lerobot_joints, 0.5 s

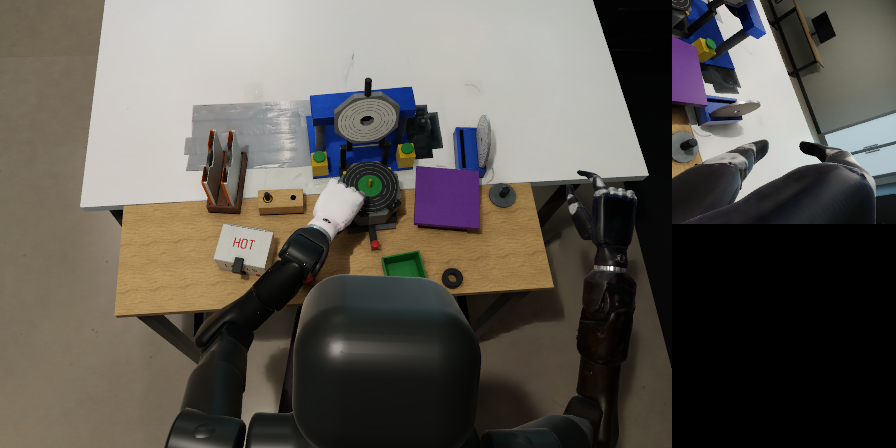R joints -14 -38 -15 -11 -33 4 7, 494 -381 256, 85 46 -26, 42 -30 85, 25, tips -19 84 181, -20 128 191, -27 87 128, -44 92 126, -64 97 121. L joints -37 11 -31 -13 76 14 -52, 486 17 92, 30 -17 -94, 81 -47 34, 18, tips -2 106 163, -4 149 168, 13 111 115, 30 104 112, 46 110 111. Camera -16 42 1180, 40 1 -92, 5 -100 1
{"right_j1.pos": -14.1, "right_j2.pos": -38.0, "right_j3.pos": -15.4, "right_j4.pos": -11.0, "right_j5.pos": -32.8, "right_j6.pos": 4.2, "right_j7.pos": 6.6, "right_grip.pos": 24, "right_thumb_x.pos": -19.3, "right_thumb_y.pos": 84.4, "right_thumb_z.pos": 181.3, "right_index_x.pos": -19.8, "right_index_y.pos": 128.3, "right_index_z.pos": 190.5, "right_middle_x.pos": -26.7, "right_middle_y.pos": 86.8, "right_middle_z.pos": 127.7, "right_ring_x.pos": -44.2, "right_ring_y.pos": 92.0, "right_ring_z.pos": 125.5, "right_little_x.pos": -63.9, "right_little_y.pos": 96.9, "right_little_z.pos": 120.8, "left_j1.pos": -37.4, "left_j2.pos": 11.3, "left_j3.pos": -31.4, "left_j4.pos": -12.7, "left_j5.pos": 76.5, "left_j6.pos": 14.4, "left_j7.pos": -51.9, "left_grip.pos": 20, "left_thumb_x.pos": -2.2, "left_thumb_y.pos": 105.7, "left_thumb_z.pos": 162.5, "left_index_x.pos": -3.5, "left_index_y.pos": 149.4, "left_index_z.pos": 168.0, "left_middle_x.pos": 12.7, "left_middle_y.pos": 111.1, "left_middle_z.pos": 115.0, "left_ring_x.pos": 29.8, "left_ring_y.pos": 104.4, "left_ring_z.pos": 112.1, "left_little_x.pos": 45.8, "left_little_y.pos": 109.8, "left_little_z.pos": 111.5}

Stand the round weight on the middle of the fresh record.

{"right_j1.pos": -14.1, "right_j2.pos": -38.0, "right_j3.pos": -15.4, "right_j4.pos": -11.0, "right_j5.pos": -32.8, "right_j6.pos": 4.2, "right_j7.pos": 6.6, "right_grip.pos": 30, "right_thumb_x.pos": -19.3, "right_thumb_y.pos": 84.6, "right_thumb_z.pos": 181.3, "right_index_x.pos": -19.8, "right_index_y.pos": 128.0, "right_index_z.pos": 190.5, "right_middle_x.pos": -26.7, "right_middle_y.pos": 86.8, "right_middle_z.pos": 127.7, "right_ring_x.pos": -44.2, "right_ring_y.pos": 92.0, "right_ring_z.pos": 125.5, "right_little_x.pos": -63.9, "right_little_y.pos": 96.9, "right_little_z.pos": 120.8, "left_j1.pos": -39.7, "left_j2.pos": 11.2, "left_j3.pos": -30.2, "left_j4.pos": -14.8, "left_j5.pos": 76.3, "left_j6.pos": 15.0, "left_j7.pos": -56.5, "left_grip.pos": 0, "left_thumb_x.pos": -2.2, "left_thumb_y.pos": 105.7, "left_thumb_z.pos": 162.5, "left_index_x.pos": -3.5, "left_index_y.pos": 149.3, "left_index_z.pos": 168.0, "left_middle_x.pos": 12.7, "left_middle_y.pos": 111.1, "left_middle_z.pos": 115.0, "left_ring_x.pos": 29.8, "left_ring_y.pos": 104.4, "left_ring_z.pos": 112.1, "left_little_x.pos": 45.8, "left_little_y.pos": 109.8, "left_little_z.pos": 111.5}
